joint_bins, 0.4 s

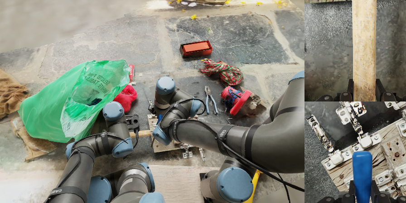R joints -39 -95 -132 -42 92 72, 356 -16 116, 0 0 -100, -37 -93 0, 24. L joints -76 -73 -155 -41 91 100, 268 185 104, 0 0 -100, -100 -7 0, 33. Camera -26 53 1012, 47 -3 -88, -6 -100 0

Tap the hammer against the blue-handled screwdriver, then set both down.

134 127 121 135 129 135 0 130 104 122 158 128 140 0
